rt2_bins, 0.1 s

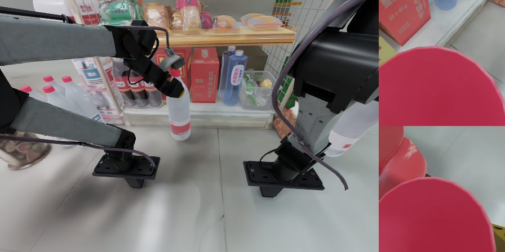R 171 -521 306, 37 -59 -71, -85 -53 0, 75. L 234 103 303, 43 -54 -73, -78 -62 0, 75. Camera -246 1 549, 74 9 -67, 8 -100 -4

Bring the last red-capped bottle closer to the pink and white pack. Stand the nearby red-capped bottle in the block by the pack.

0 128 136 128 128 128 132 159 129 133 128 128 128 133 161
